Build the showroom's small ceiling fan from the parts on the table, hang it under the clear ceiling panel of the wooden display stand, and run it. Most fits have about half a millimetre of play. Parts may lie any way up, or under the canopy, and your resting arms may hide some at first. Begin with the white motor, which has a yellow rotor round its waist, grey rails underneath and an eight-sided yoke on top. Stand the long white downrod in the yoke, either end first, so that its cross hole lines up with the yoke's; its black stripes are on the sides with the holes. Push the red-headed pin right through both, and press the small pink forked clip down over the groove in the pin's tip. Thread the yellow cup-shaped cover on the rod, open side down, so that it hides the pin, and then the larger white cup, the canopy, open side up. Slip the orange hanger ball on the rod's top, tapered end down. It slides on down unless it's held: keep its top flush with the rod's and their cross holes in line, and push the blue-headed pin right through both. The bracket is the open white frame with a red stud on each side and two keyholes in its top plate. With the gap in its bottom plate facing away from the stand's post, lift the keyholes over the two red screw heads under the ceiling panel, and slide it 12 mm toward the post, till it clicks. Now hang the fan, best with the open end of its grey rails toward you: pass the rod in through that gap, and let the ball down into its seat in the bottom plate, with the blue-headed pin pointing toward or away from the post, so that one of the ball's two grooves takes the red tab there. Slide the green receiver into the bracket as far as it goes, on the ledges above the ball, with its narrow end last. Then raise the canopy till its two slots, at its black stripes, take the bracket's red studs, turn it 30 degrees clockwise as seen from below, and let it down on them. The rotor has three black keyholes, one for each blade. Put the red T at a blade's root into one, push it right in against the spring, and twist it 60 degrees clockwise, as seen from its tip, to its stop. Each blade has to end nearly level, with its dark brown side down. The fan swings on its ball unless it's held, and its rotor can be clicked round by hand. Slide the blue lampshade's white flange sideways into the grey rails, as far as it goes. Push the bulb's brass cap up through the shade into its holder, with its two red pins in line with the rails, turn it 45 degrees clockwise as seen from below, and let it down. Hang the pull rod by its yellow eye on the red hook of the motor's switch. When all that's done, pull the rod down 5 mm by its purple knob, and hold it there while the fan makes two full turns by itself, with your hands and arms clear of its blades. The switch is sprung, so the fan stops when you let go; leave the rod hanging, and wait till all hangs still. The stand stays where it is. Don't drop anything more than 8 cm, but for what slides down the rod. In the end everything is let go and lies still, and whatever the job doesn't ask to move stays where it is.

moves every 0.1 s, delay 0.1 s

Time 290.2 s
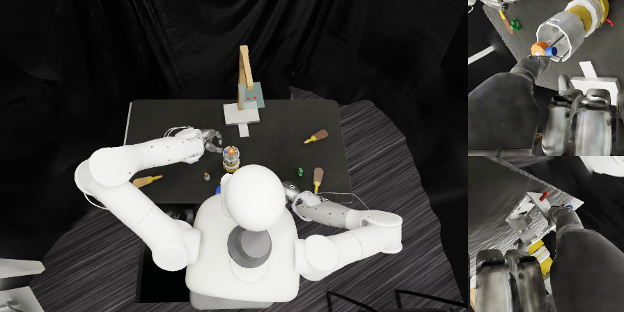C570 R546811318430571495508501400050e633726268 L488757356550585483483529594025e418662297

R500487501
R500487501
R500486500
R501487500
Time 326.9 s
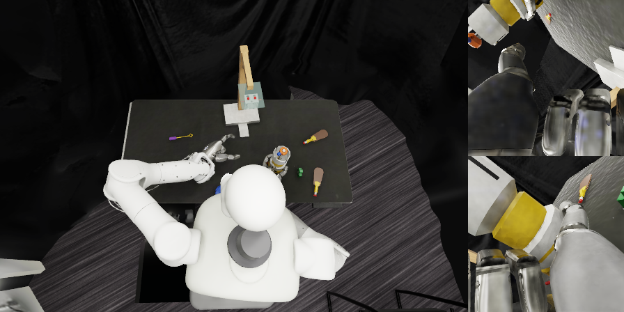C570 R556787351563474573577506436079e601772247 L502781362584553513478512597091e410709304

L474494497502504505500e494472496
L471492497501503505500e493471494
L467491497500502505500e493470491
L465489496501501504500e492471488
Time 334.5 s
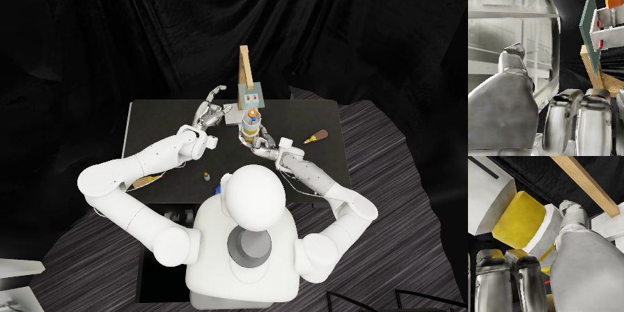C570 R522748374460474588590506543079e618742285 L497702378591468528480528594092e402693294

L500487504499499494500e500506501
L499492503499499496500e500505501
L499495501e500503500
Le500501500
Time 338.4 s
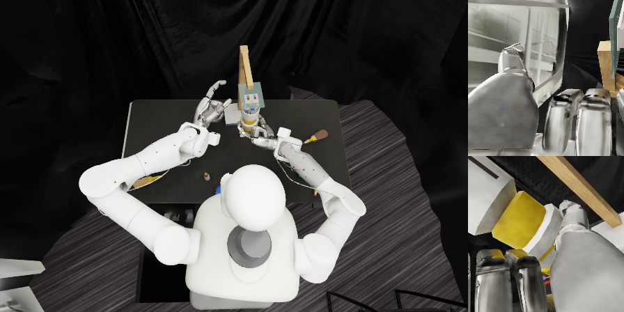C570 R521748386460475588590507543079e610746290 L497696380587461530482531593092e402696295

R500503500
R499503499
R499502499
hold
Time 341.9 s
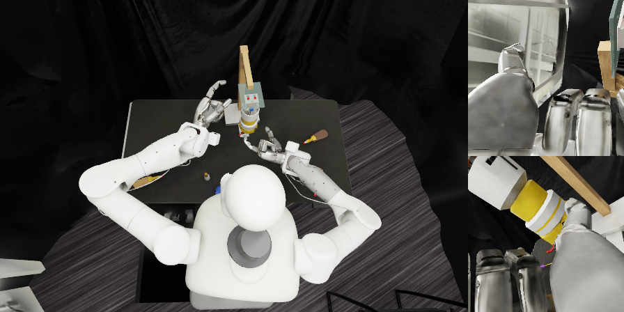C570 R528749371460475588590507543090e621744277 L497696380587461530482531593092e402696295

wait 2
Re500500500
R501500500501500499500e500500500
R501500500502500498500e501499500
R500500499503501497500e501499500
R501500499505501495500e501499499
R501501499506500494500e501499499
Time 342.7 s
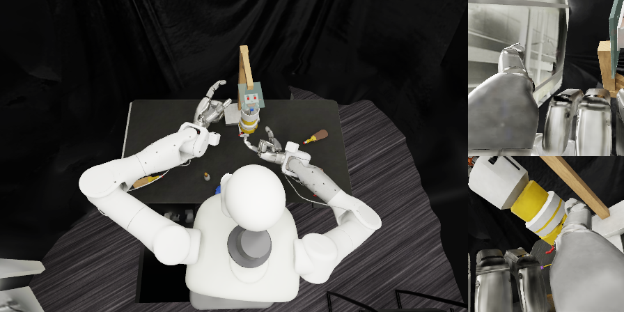C570 R528749370460473587591502542090e621744277 L497696380587461530482531593092e402696295

R501500499507500494500e501499499
R501500498509500493500e502498499
R501500498510500492500e502498499
R501499498510500491500e502498499
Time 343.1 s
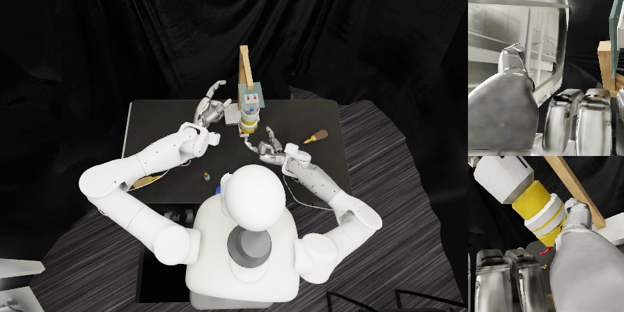C570 R529750370457467584590488542090e622744277 L497696380587461530482531593092e402696295

R501499497511500490500e502497498
R501500496512500489500e503497498
R500500495513500489500e502497498
R500499495514499489500e502497499
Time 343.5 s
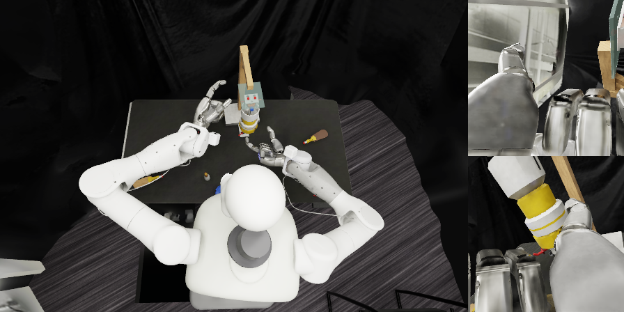C570 R529750368451459577587468538090e623743276 L497696380587461530482531593092e402696295

R500499494515499488500e502497499
R499500493516499488500e503497498
R498501492516498487500e502497498
R498501491517497486500e503497498
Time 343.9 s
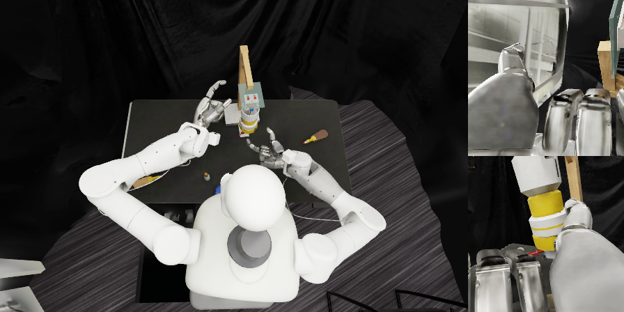C570 R528750365442451565579446529090e624741276 L497696380587461530482531593092e402696295

R498501490518496487500e503497498
R497502489518496486500e503496498
R497503488518496485500e503496498
R497505487518495486500e503496498
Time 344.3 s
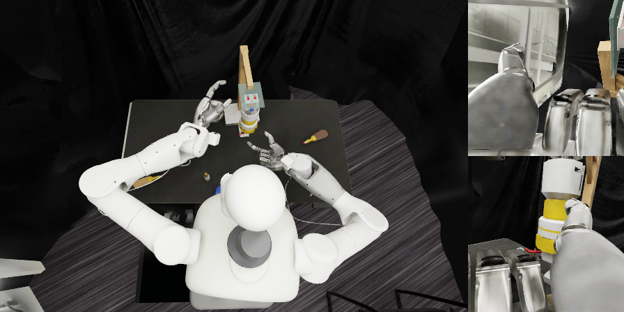C570 R527751360429448547564425515090e625740275 L497696380587461530482531593092e402696295

R496507486518494485500e503497498
R496508485519493484500e503497497
R497510484519492484500e503496497
R498512483518492484500e503496497
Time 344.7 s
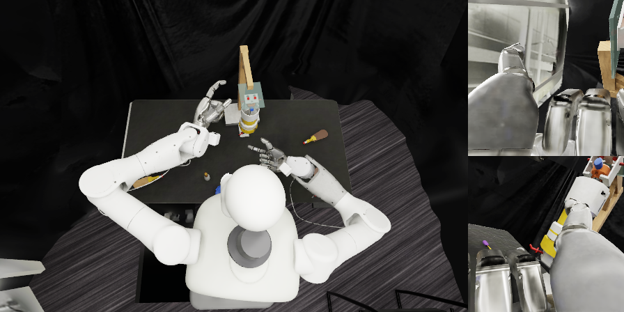C570 R526755354414455525545411495090e626739274 L497696380587461530482531593092e402696295

R498514483518491484500e503496497
R499516483518490483500e503496498
R501518483518490483500e503496497
R503521483518490483500e503496497
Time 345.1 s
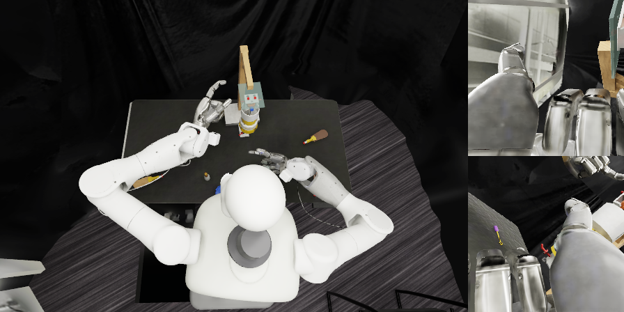C570 R526761347403474501525407474090e627737273 L497696380587461530482531593092e402696295

R505523483517490482500e503496497
R507523485516489482500e503496497
R509525486516488482500e503496497
R511526487516489481500e503496497
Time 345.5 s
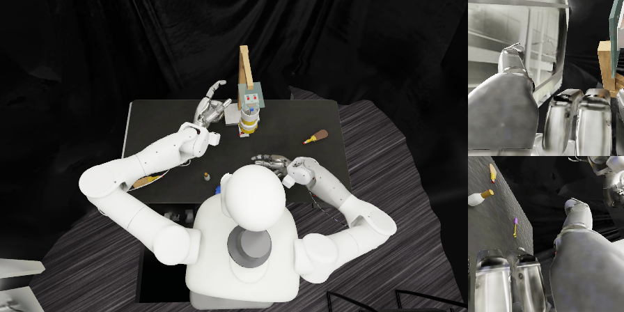C570 R529771340402502481507413452090e629735271 L497696380587461530482531593092e402696295

R514526488515489481500e503496496
R516526490514489481500e503496497
R518527492514489481500e503496497
R521526493513489480500e503496497
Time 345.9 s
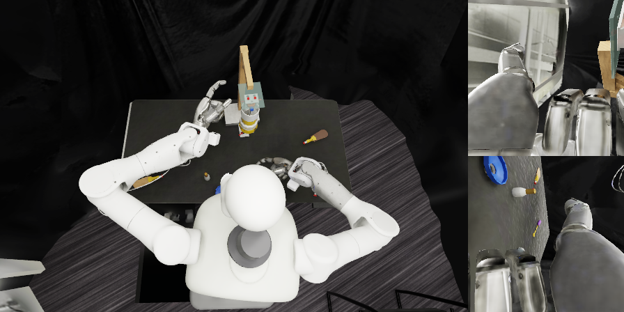C570 R535783336412535469494427432090e630734270 L497696380587461530482531593092e402696295

R523524495512489480500e503496497
R525524497512490481500e502497497
R527522499512490481500e502497496
R528520501511490481500e502497497
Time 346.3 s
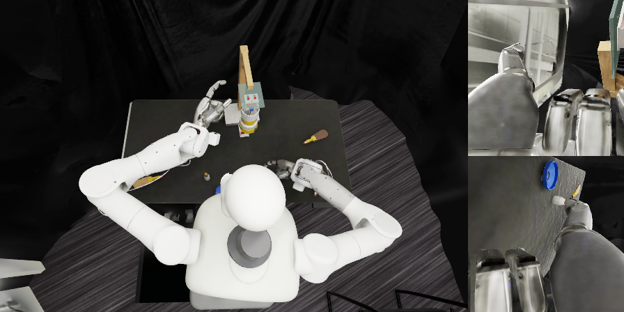C570 R546793335432565466488445418090e631732269 L497696380587461530482531593092e402696295

R528518502510491481500e502497497
R529515503510492481500e502496497
R530513505510492482500e502496497
R530511506509493482500e502497497
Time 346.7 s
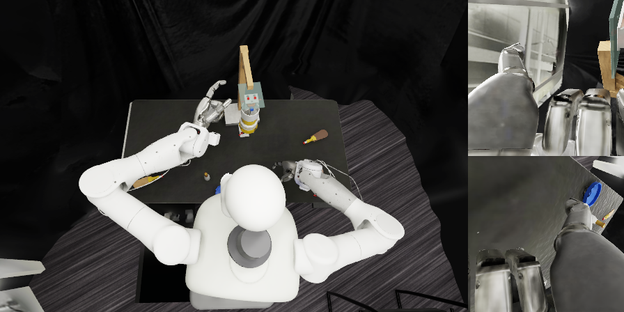C570 R558800336458586471487463408090e632731267 L497696380587461530482531593092e402696295

R529509506508493483500e502498497
R529506507508493484500e502497497
R527504508508494484500e502497497
R526503508507495485500e501498498
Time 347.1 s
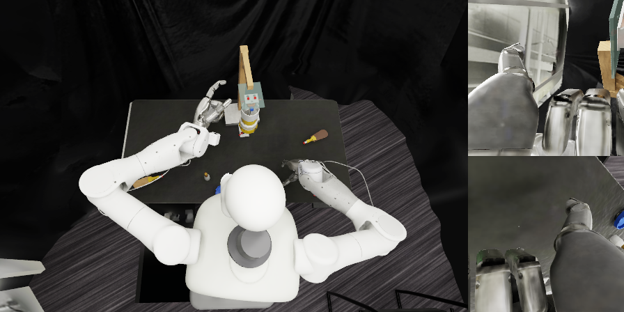C570 R570803339484597480489479403090e633730266 L497696380587461530482531593092e402696295

R525501508507495486500e501498497
R523499508507496486500e501498498
R521498507506496487500e501498498
R520498507505496489500e501498498
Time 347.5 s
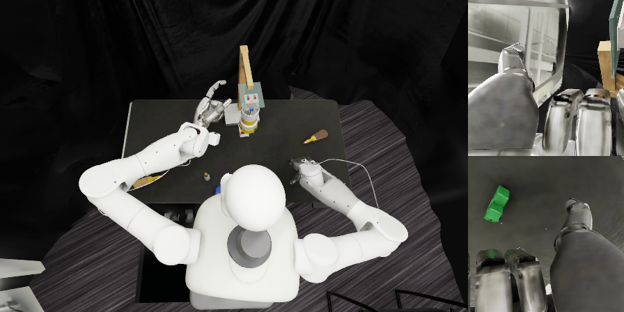C570 R580803343505599491493491401090e633729265 L497696380587461530482531593092e402696295

R518497507504497490500e501498498
R516496506504498491500e501498499
R513497505504498492500e501498498
R511497505504498493500e501499498
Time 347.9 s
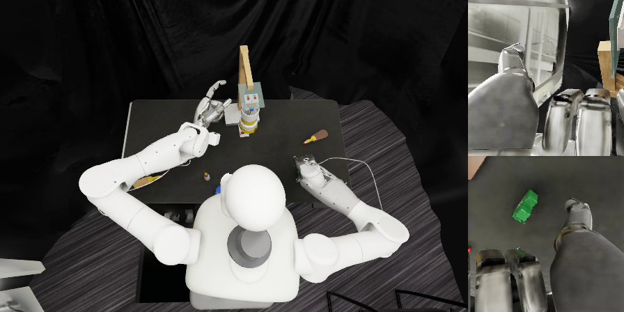C570 R586802345519598498497498400090e634728265 L497696380587461530482531593092e402696295

R509497504503499495500e501499499
R507498503502499497500e500499499
R505498502e500500499
R502499501e500500500
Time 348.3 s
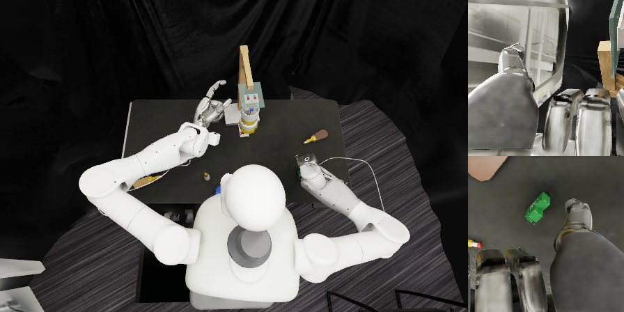C570 R589801347525597502499502400090e634728264 L497696380587461530482531593092e402696295

hold
hold
hold
hold
R501505501500500499460
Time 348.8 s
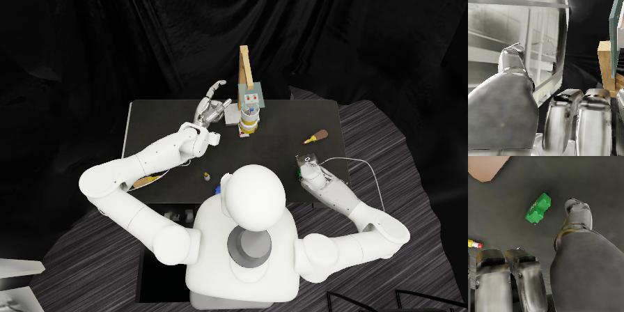C570 R590801347525597502499502400090e634728264 L497696380587461530482531593092e402696295

R500512501500500499460
R499514501500500500471
R499509500500500500486
R500508500
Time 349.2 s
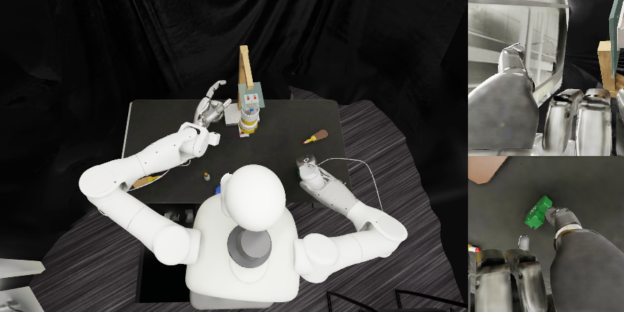C570 R589805347526597502499502400039e633730265 L497696380587461530482531593092e402696295

R500510500
R500507500
R500504500501500500491
R500503500501500500490e499506497
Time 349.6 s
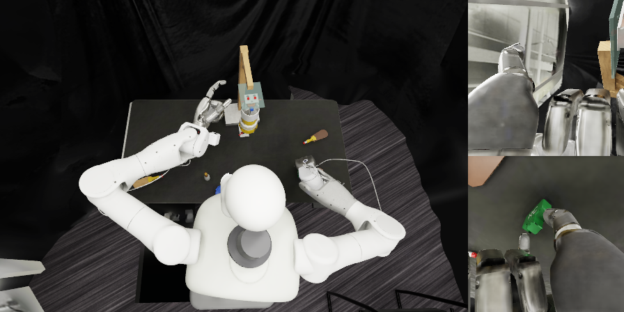C570 R589808347526597502499502400033e632731266 L497696380587461530482531593092e402696295

R500503500500500500488e498507497
R500503499499500500492
R500501500500500500481
R500501500500500500484
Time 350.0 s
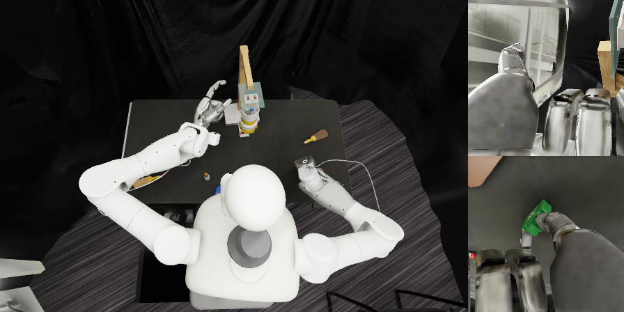C570 R589809347526597502499503400015e632732265 L497696380587461530482531593092e402696295

R500501500500500500491
R500500500500500500491
R500500499500500500491
R500495499
R500489500
R501486501
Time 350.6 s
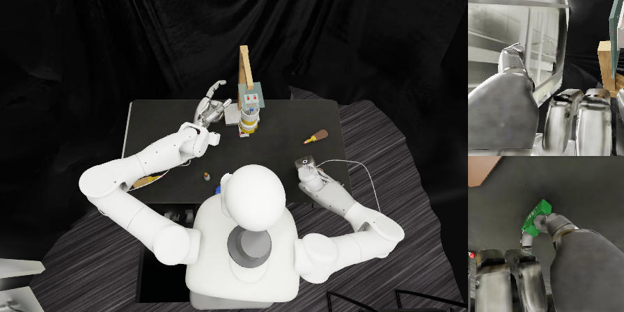C570 R589808347525597502499503400012e632732265 L497696380587461530482531593092e402696295

R501485500
R501485500
R501487500
R500493500
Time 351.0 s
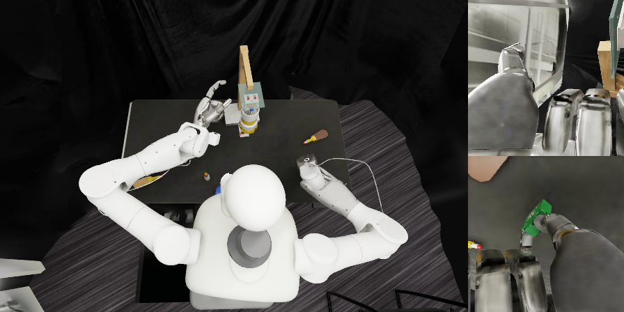C570 R589802347526597502499503400012e633730264 L497696380587461530482531593092e402696295

hold
hold
hold
R495498501499500503491e500500502
R481493503498501510491e499501504
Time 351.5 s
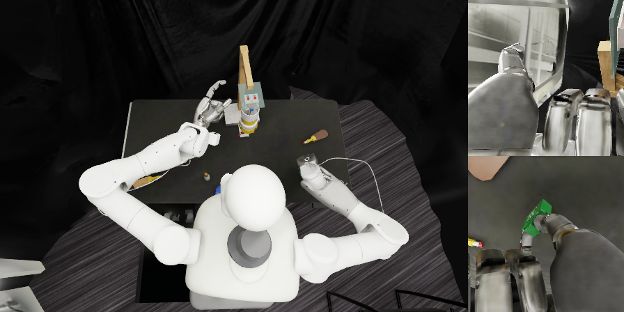C570 R589801347525597502499502400012e633729264 L497696380587461530482531593092e402696295

R467486505497503518491e498501506
R461481505496503522491e498500507
R464479505497501520491e498500507
R476485504498501513491e499501505
